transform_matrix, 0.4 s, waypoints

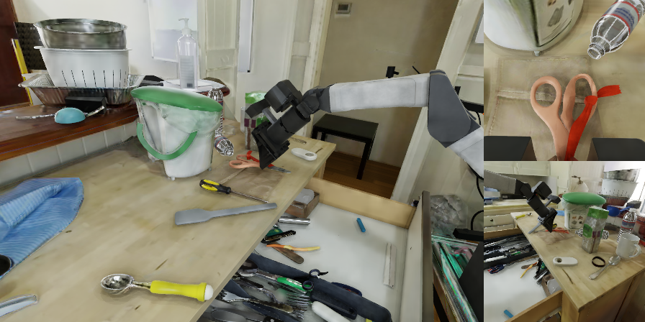R 587 -171 49, 62 -20 -76, -27 -96 3, 12. Camera 473 536 412, 22 -87 -44, -96 -27 4
matrix: 0.738 -0.271 0.618 0.587 -0.186 -0.962 -0.200 -0.171 0.649 0.033 -0.760 0.049; gripper: 0.012

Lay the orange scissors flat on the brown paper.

matrix: 0.718 -0.242 0.653 0.594 -0.172 -0.970 -0.171 -0.168 0.675 0.010 -0.738 0.052; gripper: 0.000
